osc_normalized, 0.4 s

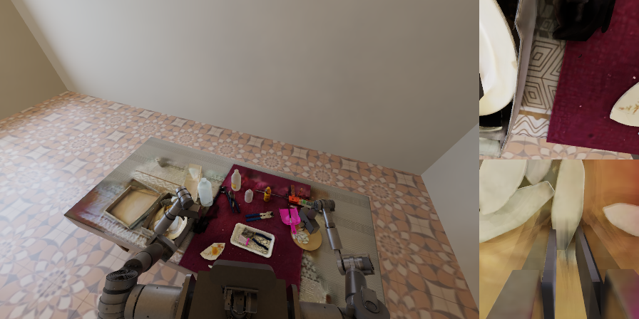R 547 -413 18, 0 -1 -100, 91 41 0, 9. L 451 329 171, 0 0 -100, -8 -100 0, 80. Camera -78 13 1263, 70 4 -71, 9 -100 3

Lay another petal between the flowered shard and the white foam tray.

[-0.005, 0.011, 0.038, 0.000, 0.000, 0.000, 0.89, 0.000, 0.000, 0.000, 0.000, 0.000, 0.000, -1.00]
